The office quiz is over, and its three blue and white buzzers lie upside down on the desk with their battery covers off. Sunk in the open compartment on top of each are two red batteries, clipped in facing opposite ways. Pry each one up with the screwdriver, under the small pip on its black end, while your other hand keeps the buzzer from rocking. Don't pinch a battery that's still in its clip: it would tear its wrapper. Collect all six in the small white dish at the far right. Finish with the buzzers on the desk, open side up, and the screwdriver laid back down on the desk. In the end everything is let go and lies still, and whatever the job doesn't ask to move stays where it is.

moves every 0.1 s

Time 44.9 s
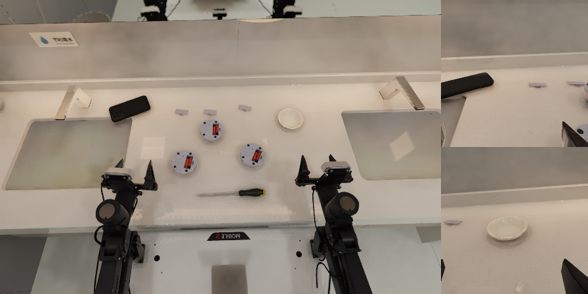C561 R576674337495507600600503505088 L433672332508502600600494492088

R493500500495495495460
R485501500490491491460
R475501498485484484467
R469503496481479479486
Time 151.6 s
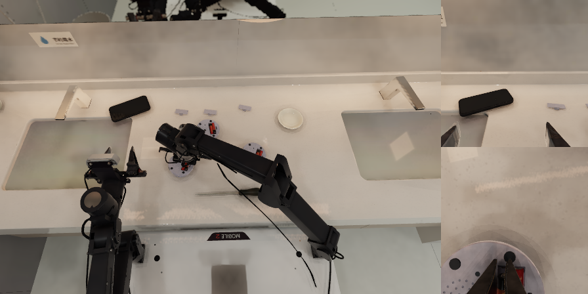C561 R467696345486595527598516492006 L426656335498502600600494503064

R499504498
R499503498
R499502498
R500502498
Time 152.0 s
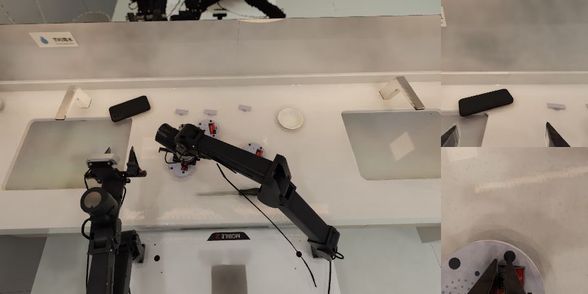C561 R467696345487595527598516492006 L426656335498502600600494503064

R500502498
R499502498
hold
hold
R500501499499500500506
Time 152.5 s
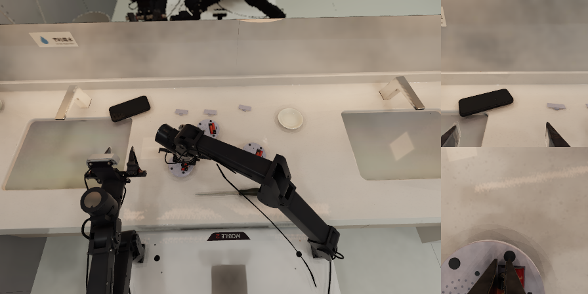C561 R467696345487595527598516493006 L426656335498502600600494503064

R500500499499500500506
hold
hold
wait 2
R500497500
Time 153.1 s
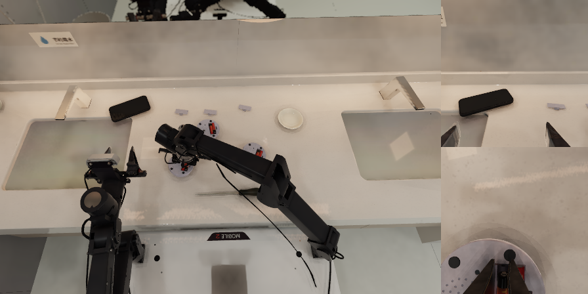C561 R467696345487596526598516493010 L426656335498502600600494503064

R500494500
R500490500
R500487501
R503484494501500501510
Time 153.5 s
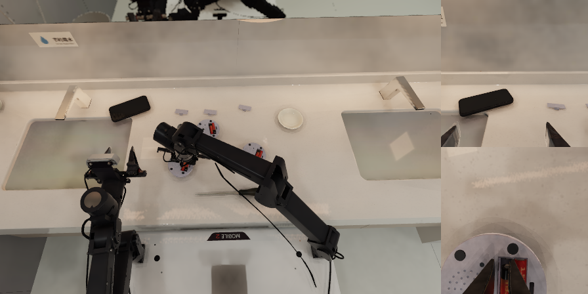C561 R467694343487596524599515493013 L426656335498502600600494503064

R505483485502501501510
R504481482502501501506
R501478486503501503500
R503485496503502501500
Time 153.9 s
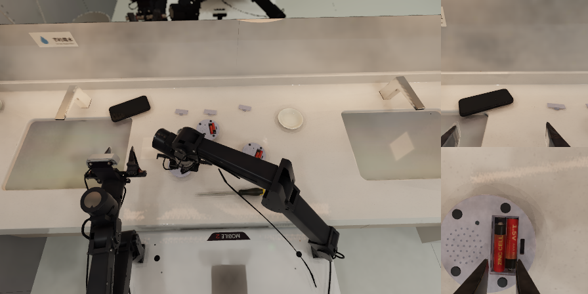C561 R468689336487596523599515494020 L426656335498502600600494503064

R503491503503502501500
R502493506503502501500
R501494506503502501500
R501492506504502501500
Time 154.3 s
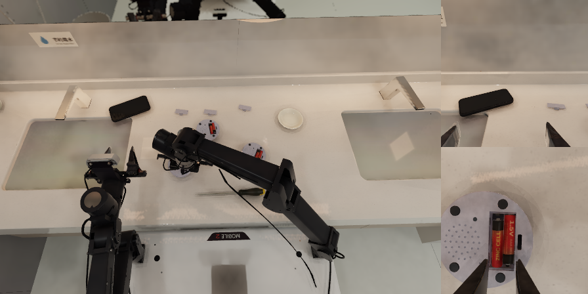C561 R469689335488596523599514493020 L426656335498502600600494503064

R501493506504501501500
R500494505503501501500
R499496503
R500498502
